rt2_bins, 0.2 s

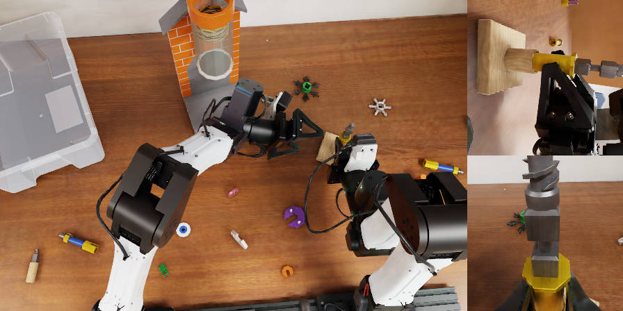R 359 -252 76, 97 2 -24, 2 -100 -1, 22. L 361 -163 94, -13 -93 -33, -6 -33 94, 99. Camera 23 29 893, 37 -3 -93, -8 -100 0

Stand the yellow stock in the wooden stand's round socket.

0 128 129 130 128 126 128 227 128 128 128 128 128 128 1
